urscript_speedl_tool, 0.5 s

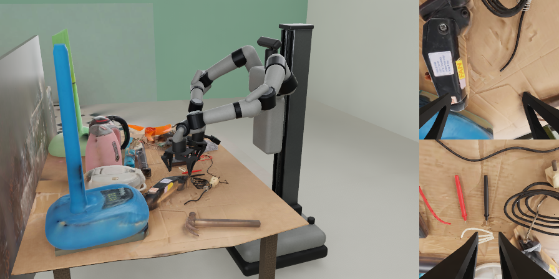R -68 717 1714, -14 99 -5, 35 0 -94, 25. L -121 677 1485, 0 100 0, 91 0 -42, 89. Camera 813, 0 34 94, 100 0 0

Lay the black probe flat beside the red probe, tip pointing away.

speedl(in_tool([0.000, 0.001, 0.000, -0.01, 0.00, -0.01]), a=5) # right
rq_move(181) # right
speedl(in_tool([0.000, 0.000, 0.000, 0.00, 0.00, 0.00]), a=5) # left
rq_move(1) # left
